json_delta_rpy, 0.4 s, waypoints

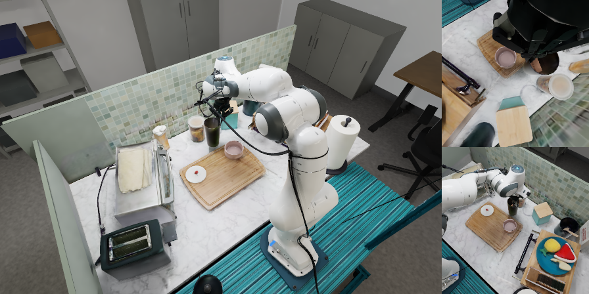R 626 -83 200, 2 5 -100, 61 79 5, 4. Camera -148 445 1100, 54 -37 -76, -57 -82 0

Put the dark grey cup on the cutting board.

{"arm": {"position": {"x": -78.2, "y": 66.3, "z": 1.9}, "rotation": {"roll": -0.9, "pitch": -0.9, "yaw": -1.8}, "grip": 0.00}}
